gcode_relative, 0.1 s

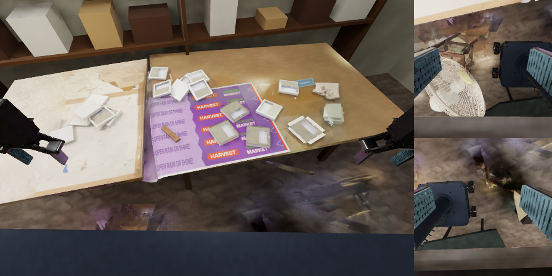R 372 -435 363, 1 3 -100, -3 -100 -3, 84. L 367 427 358, 0 0 -100, 0 -100 0, 84. Base. Camera 113 -1 818, 59 1 -81, 1 -100 0

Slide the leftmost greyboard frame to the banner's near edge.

M100 (base) 4.9 -1.5 0.0
